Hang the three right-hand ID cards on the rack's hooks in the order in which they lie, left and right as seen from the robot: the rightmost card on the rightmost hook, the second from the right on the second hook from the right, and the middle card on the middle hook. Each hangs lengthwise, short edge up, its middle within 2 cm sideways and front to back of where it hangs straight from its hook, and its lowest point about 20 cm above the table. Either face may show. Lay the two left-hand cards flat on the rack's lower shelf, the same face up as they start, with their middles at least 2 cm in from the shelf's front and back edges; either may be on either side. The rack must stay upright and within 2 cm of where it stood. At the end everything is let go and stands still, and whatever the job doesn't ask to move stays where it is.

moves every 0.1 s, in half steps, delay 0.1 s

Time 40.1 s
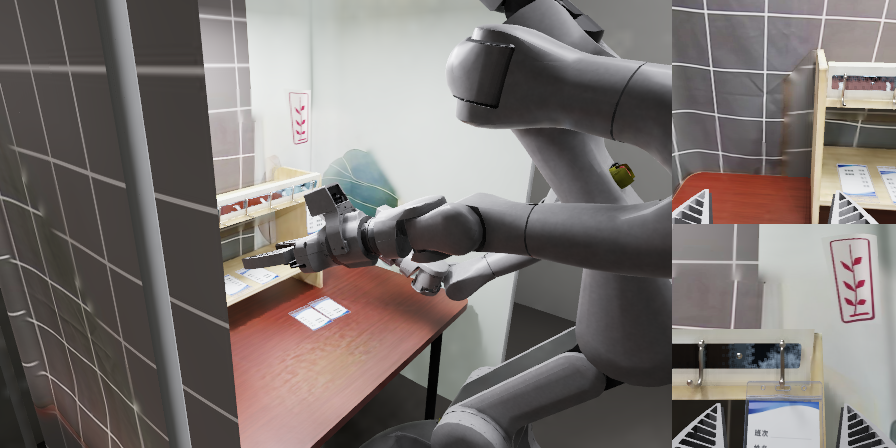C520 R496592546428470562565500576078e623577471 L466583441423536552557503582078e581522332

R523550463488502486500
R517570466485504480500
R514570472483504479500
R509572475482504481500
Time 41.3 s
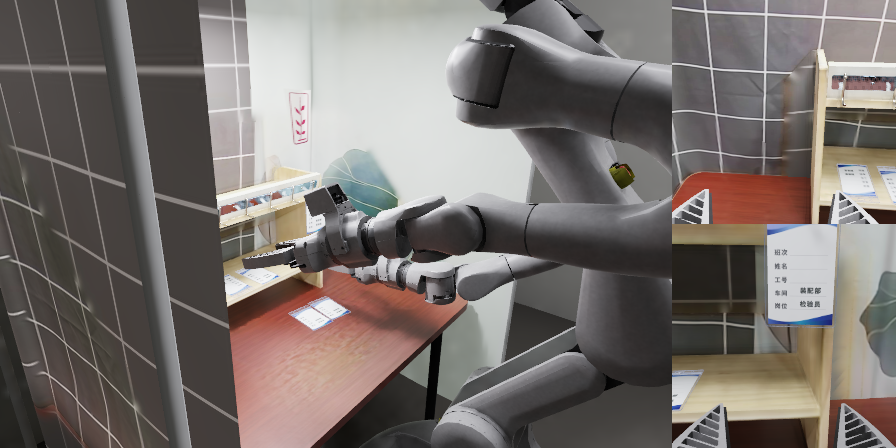C520 R500628535431517570571500570074e628569455 L466583441423536552557503582078e581522332

R495568491482504483500
R493572493480504483500
R492566497482502483500
R494538499489502490500
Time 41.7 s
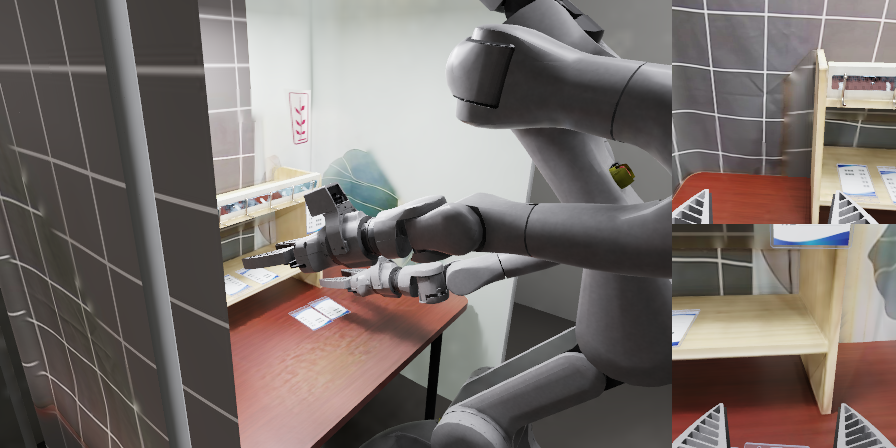C520 R498642532436534569573500568074e624569453 L466583441423536552557503582078e581522332

R495530503493502493500e494510515
R497538504491502493500e495512522
R498536502493498491500
R498530500493500493500
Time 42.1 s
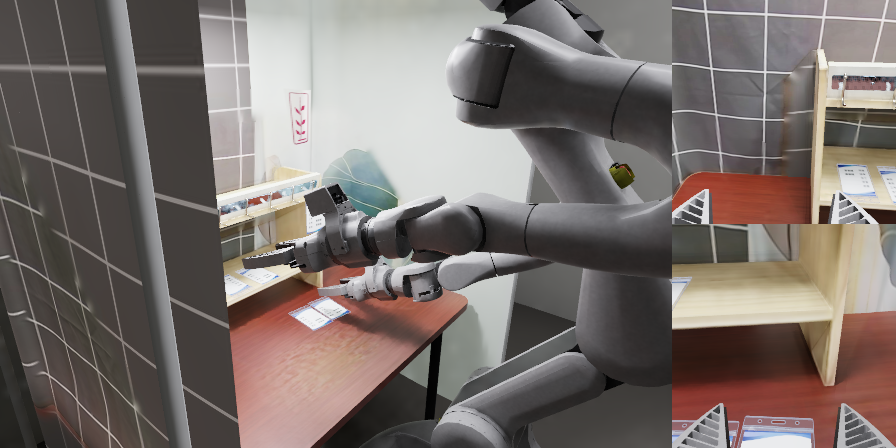C520 R498649533439542567574501567074e621570454 L466583441423536552557503582078e581522332

R498526500495500495500
R498522500495500495500
R500520500495500495500
R500514502e502508516
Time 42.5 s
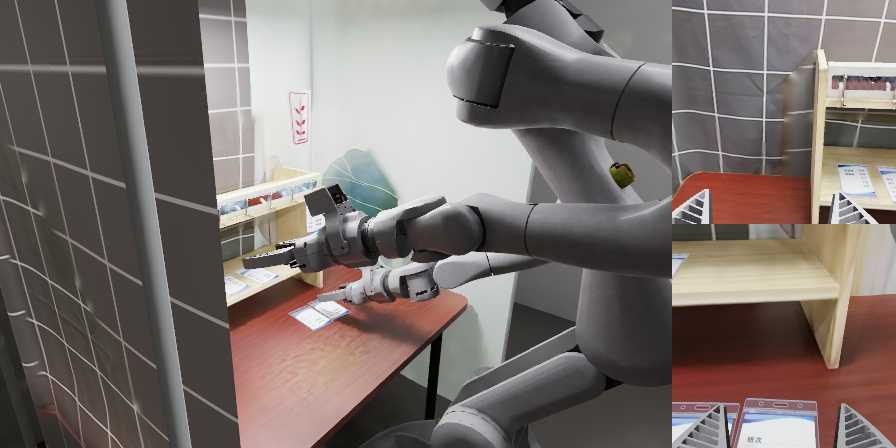C520 R497653532440546565574500568074e620571455 L466583441423536552557503582078e581522332

R500512502496500497500e502510518
R498514502
R498512500499500496500
R500510500
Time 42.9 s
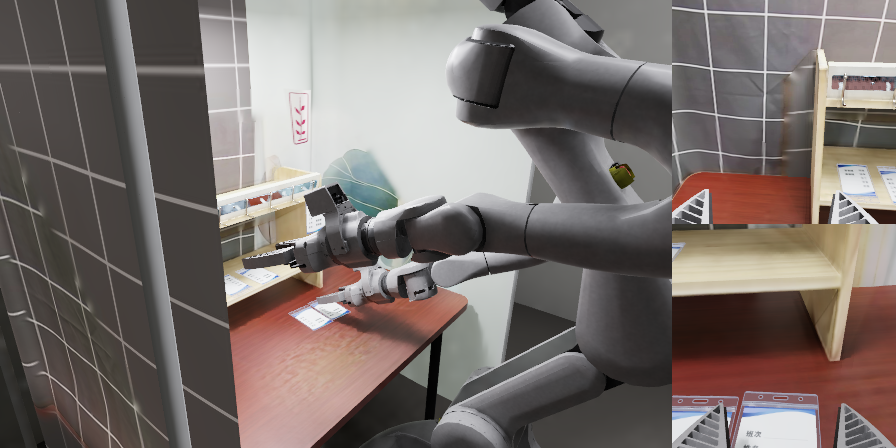C520 R497655533441549564574500567074e620572457 L466583441423536552557503582078e581522332

R500506498
R500506498
R502506498
R502504498
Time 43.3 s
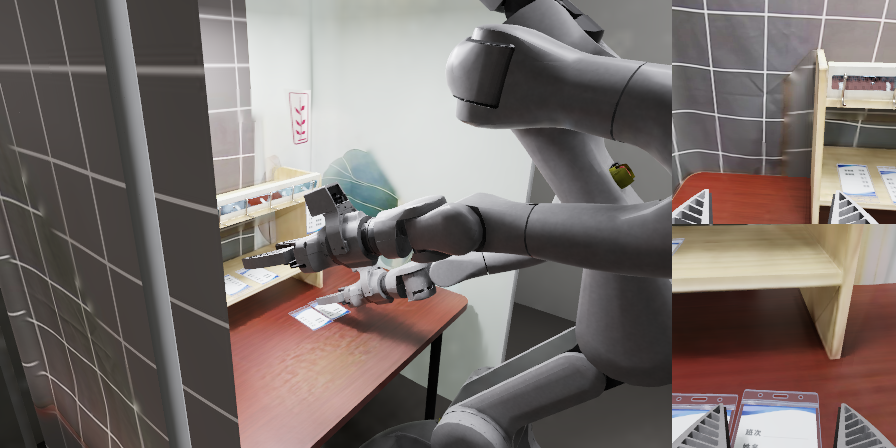C520 R497656533441549564574500567074e619572457 L466583441423536552557503582078e581522332

R502504498
hold
hold
R501508496498504500495
R499514494498508500495
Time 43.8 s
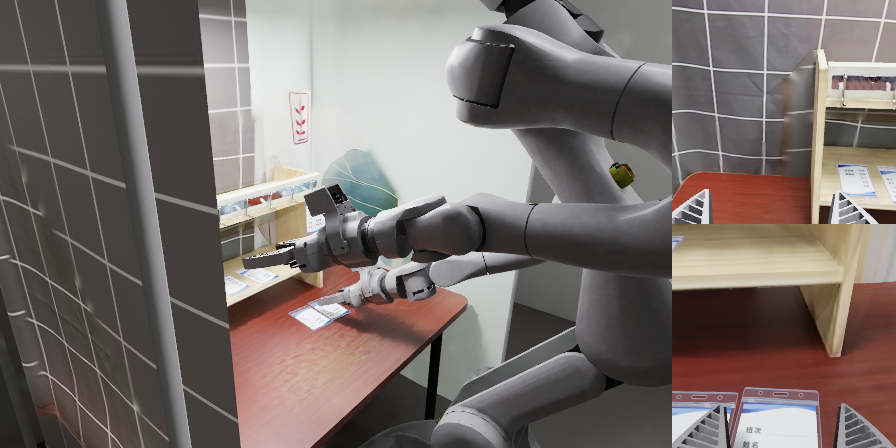C520 R497657533442550564574500567073e619572457 L466583441423536552557503582078e581522332

R495510495500508502495
R492506497502506502495
R492504497502504502495e492508515
R492502499502502502495e496510518
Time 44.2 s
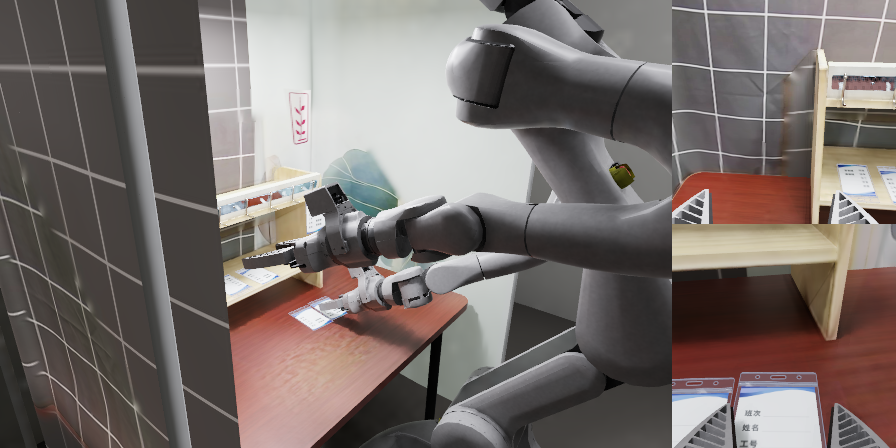C520 R497660531446551567578500563064e615572457 L466583441423536552557503582078e581522332

R495502507502500500495
R495502503502500500495
R498502500500500500495
R498504500500500500495
